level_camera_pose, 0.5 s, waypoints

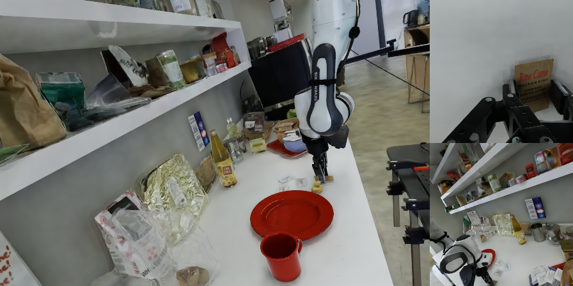R 271 513 822, 1 100 0, -55 1 -84, 39. Camera 525, -10 29 95, 95 31 0
R568628456501600500445501416039

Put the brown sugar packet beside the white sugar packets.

R568627457501600500448500415024
